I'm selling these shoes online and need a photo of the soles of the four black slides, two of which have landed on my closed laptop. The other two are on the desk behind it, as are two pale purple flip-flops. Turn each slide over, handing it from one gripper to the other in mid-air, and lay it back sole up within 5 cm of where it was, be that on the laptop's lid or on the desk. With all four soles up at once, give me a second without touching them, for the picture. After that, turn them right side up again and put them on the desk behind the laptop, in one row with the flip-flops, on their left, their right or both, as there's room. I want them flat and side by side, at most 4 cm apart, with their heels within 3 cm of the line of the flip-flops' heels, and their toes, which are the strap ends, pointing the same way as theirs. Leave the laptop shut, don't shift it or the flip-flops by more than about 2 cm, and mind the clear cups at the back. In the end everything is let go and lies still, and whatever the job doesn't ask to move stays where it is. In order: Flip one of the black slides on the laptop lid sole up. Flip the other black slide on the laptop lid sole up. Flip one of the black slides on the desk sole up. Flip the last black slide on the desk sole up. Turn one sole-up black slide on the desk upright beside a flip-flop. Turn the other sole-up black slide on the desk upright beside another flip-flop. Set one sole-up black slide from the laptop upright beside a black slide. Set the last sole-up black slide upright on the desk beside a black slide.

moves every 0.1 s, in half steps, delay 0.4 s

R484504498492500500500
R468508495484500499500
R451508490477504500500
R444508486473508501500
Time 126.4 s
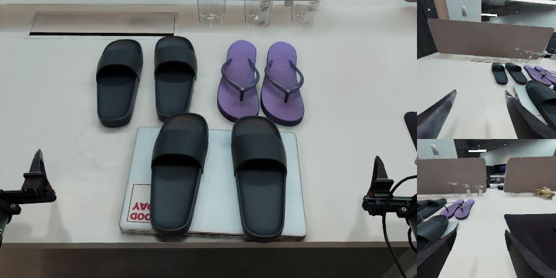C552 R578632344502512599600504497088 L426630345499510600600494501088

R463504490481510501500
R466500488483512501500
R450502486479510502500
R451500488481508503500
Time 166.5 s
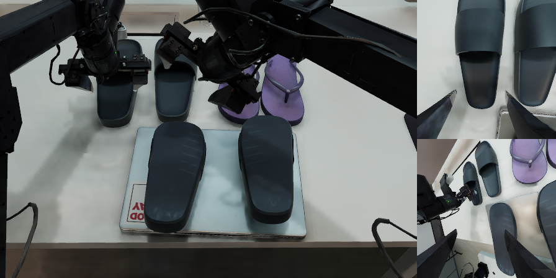C552 R492616371457580542578556473086 L453655402499596530600499504088

L499518504
L496538505
L496552505498500499500
L498554508
L499540510
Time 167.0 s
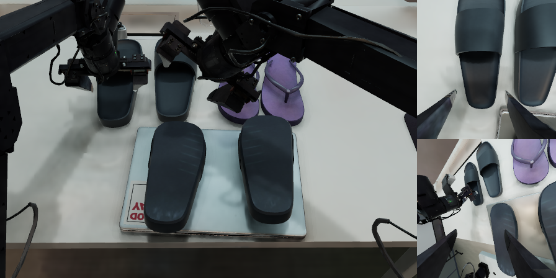C552 R492616371456579542578557473086 L453655402500596530600499504088

L500530508
L500516506
L499508504
L499504502501498498460
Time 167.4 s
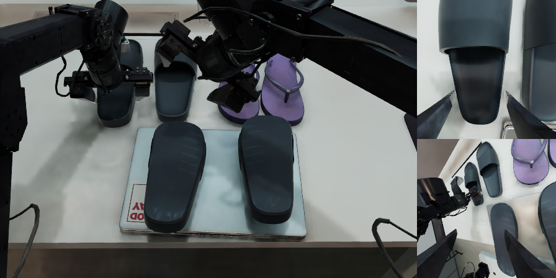C552 R492616371456579542578557473086 L453664403499596528600500503088

L500502500499498498460
L500502500499500498460
L501500498499500498460
L501500498499500498460
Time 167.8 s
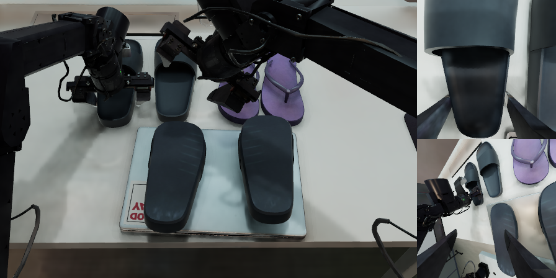C552 R492616371456579542578557473086 L453667404499596529600500503081

L501500498499500498460
L501484498
L501464498
L503450497502498492490
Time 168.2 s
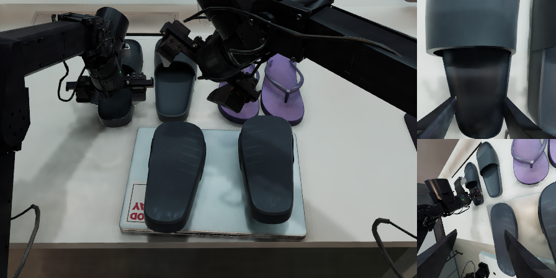C552 R492616371456579542578557473086 L452668404499596529600500504071

L504438501507496483490
L510430503513494470490
L513430499513494462490
L519436497514494458490
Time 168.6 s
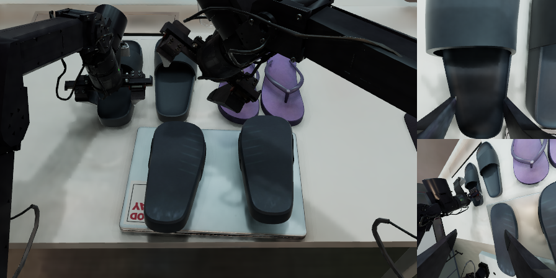C552 R492616371456579542578557473086 L453666402501597526600498503071

L526436497514494456490
R500498500504504507500 L528436496517494455490
R500498500509506513500 L531436494517494455490
R499494502514510523500 L533436493517494455490
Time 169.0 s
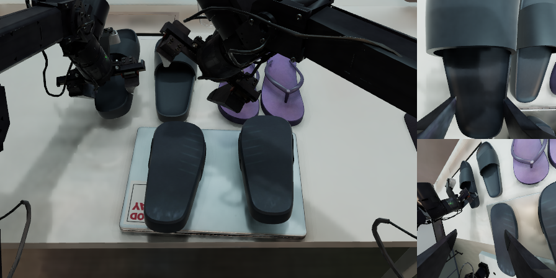C552 R492616371456579542578557473086 L454656401517594529598480507071

R496488505518514530500 L535436493517494455490
R494488507520516533500 L536434491517496453490
R493486509522516533500 L536434491517496453490
R496484507522516533500 L536434491519496454490
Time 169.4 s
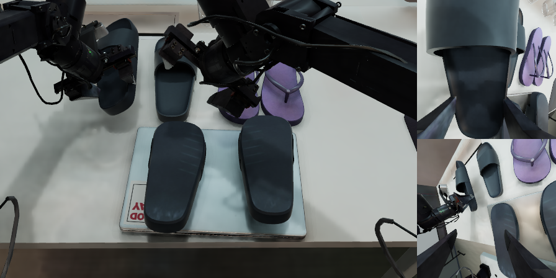C552 R492617370453576545574561473086 L459648397540585535588454511071

R496482507521516535500 L536432489519494454490
R496482507521516535500 L536430489519496454490
R496484507521516535500 L534428489519496454490
R498482508522518533500 L534428489519496454490
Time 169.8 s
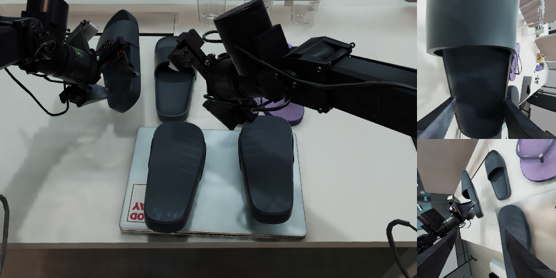C552 R492617370445561557559577474086 L464640393559570541572432513071

R498480506521518535500 L535428487519496454490
R500480506521516535500 L533426486521496454490
R500480506520516533500 L533426486521498456490
R501484504514512523500 L523436492519500468490
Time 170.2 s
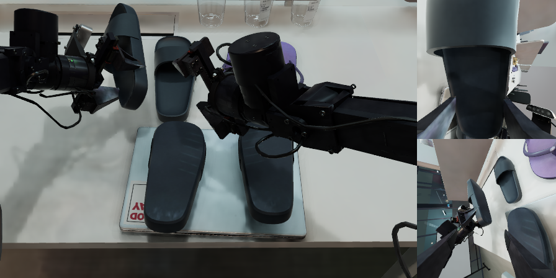C552 R492617371441545567542588479086 L469633390571552547553416513071

R499490502512510518500 L518440495518498474490
R501494502510508517500 L517446492517498476490
R501498502510508515500 L517448492517498478490
R501496502508508515500 L512450495516498480490
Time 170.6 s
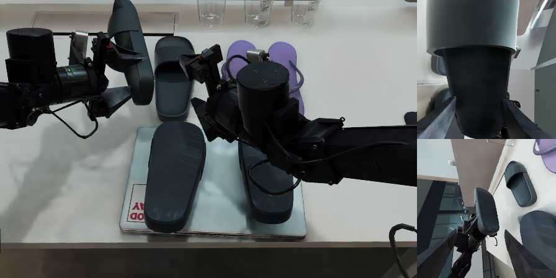C552 R491615371441522578520597488086 L474625387580528554526404510071

R500494500507506510500 L507456498515498485490
R500496500506504510500 L507460498516498488490
R502498501506506510500 L507462496514498487490
R502500501506506510500 L509460496515498485490
